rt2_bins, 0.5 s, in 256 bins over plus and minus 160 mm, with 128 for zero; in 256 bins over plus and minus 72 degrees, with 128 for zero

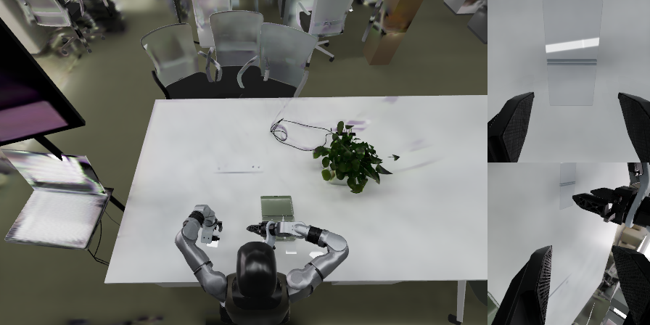R 237 8 168, 18 77 -62, 0 63 78, 44. L 275 197 54, 0 0 -100, 15 99 0, 66. Camera -89 29 1192, 55 1 -83, 0 -100 -2

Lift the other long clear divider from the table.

0 128 128 128 128 128 128 116 124 127 113 128 129 129 46
